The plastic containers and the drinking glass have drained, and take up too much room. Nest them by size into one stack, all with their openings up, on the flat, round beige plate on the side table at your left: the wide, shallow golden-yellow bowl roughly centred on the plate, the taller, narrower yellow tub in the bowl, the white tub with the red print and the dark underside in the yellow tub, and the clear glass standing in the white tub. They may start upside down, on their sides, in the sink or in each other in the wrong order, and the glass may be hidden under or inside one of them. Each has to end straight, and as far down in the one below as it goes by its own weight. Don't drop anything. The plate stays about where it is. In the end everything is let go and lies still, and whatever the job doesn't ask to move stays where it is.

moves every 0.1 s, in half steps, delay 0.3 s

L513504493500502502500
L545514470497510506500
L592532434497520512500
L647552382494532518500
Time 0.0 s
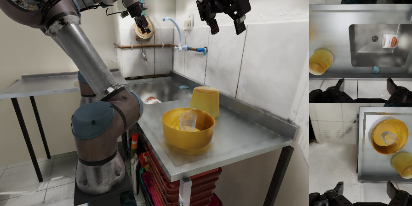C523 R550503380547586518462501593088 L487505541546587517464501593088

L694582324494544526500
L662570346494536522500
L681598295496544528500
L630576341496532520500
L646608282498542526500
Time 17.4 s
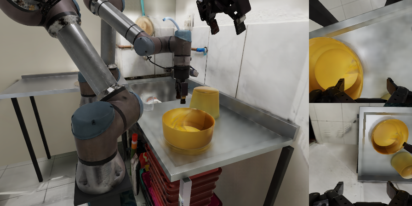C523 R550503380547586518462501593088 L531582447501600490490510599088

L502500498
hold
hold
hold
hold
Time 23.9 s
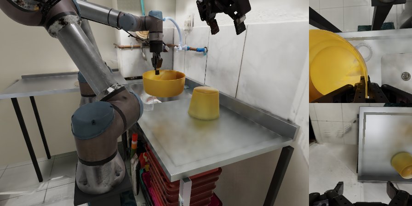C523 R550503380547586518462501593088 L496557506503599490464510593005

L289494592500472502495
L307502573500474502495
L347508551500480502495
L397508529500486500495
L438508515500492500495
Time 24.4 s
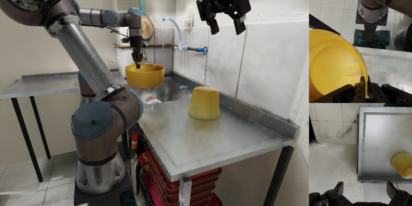C523 R550503380547586518462501593088 L466553524504599491451510587005

L467506507
L484504503
L492504501
L496504502
L498504502
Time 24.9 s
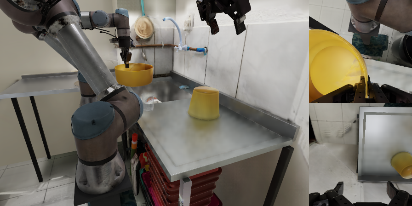C523 R550503380547586518462501593088 L453553527505599491446510584005

hold
hold
hold
hold
L502500504500496500495
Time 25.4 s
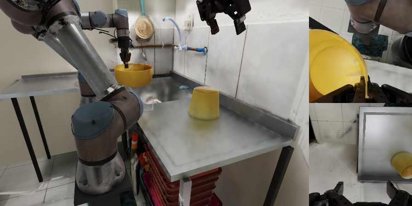C523 R550503380547586518462501593088 L453554527504600491446510584005

L503500516500484500495
L501504534500466500495
L497508560502444500495
L492512588502420500495
L482516615502398502495
L466522640502376502495
L446526660502358502495
L420530678502342500495
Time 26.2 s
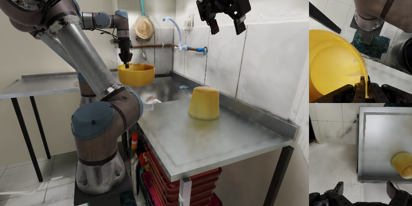C523 R550503380547586518462501593088 L452555535506600493426509567005

L391534689502330500495
L359540692502322498495
L327544690502316498495
L357534642502358498495
L336538630502358498495
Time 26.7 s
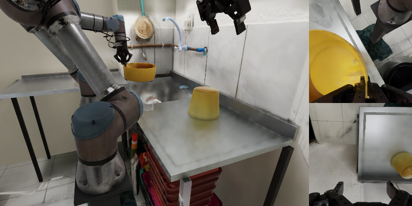C523 R550503380547586518462501593088 L442560561508600499400508495005

L315540618502356498495
L286546610504346496495
L261548597504338496495
L309538568504376496495
L307538549504380498495
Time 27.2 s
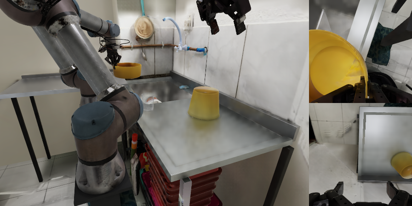C523 R550503380547586518462501593088 L417567582507600506435509425005

L311538532504388498495
L310538519504390498495
L319536508504396498495
L343532500502412498495
L382524496502434498495
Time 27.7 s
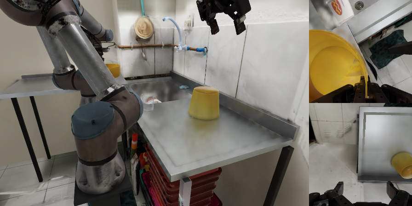C523 R550503380547586518462501593088 L386573592502599511496511401005

L422514495502458498495
L454506498502476498495
L476502500502486500495
L488498501502494500495
L496498502
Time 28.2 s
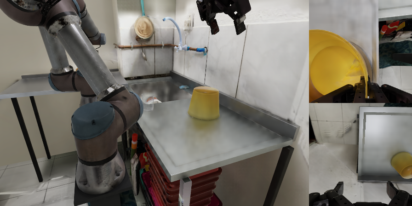C523 R550503380547586518462501593088 L367578591498599512533512406005

hold
hold
hold
hold
hold
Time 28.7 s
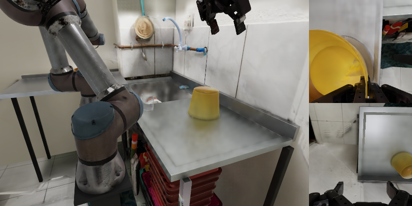C523 R550503380547586518462501593088 L366577592498599513536513407005

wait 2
L500512502
L500524504
L499526506
L499532506
L499534506
L500532504
L500528502
L500520502
L500516500
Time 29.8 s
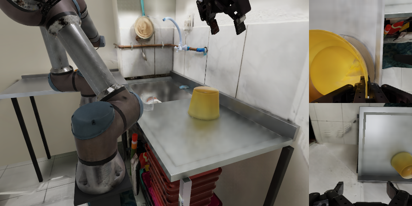C523 R550503380547586518462501593088 L366582592498599513536513407005

L500510500
L500506500
L500504500500500498539
L500504500500500498539
L500504498500500498539
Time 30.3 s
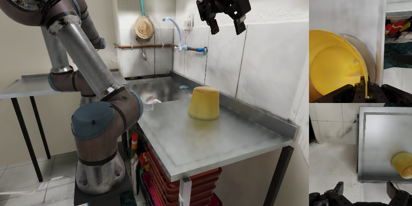C523 R550503380547586518462501593088 L366584593498599513536513407005

L500502498500500500539
L500500498500500500528
L500500500500500500513
hold
hold
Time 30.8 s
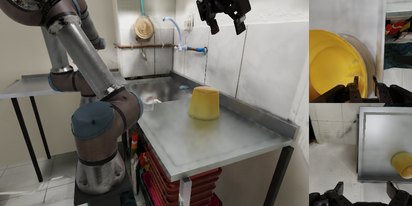C523 R550503380547586518462501593088 L366584593499599513536513407044

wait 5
L500488498
L500476496
L500464496
L501458494
L501454494
L501452494
L501458494
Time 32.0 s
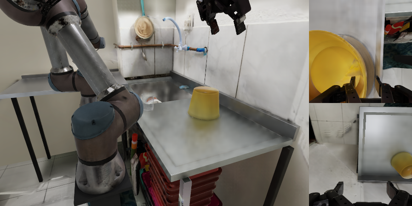C523 R550503380547586518462501593088 L366581592499599513536513407044

L501458494
L501456494
L501466494
L500476496
L500486498
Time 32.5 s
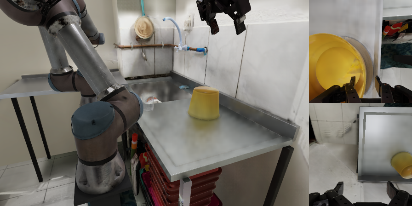C523 R550503380547586518462501593088 L366575591499599513536513407044

L500494500
hold
hold
hold
hold
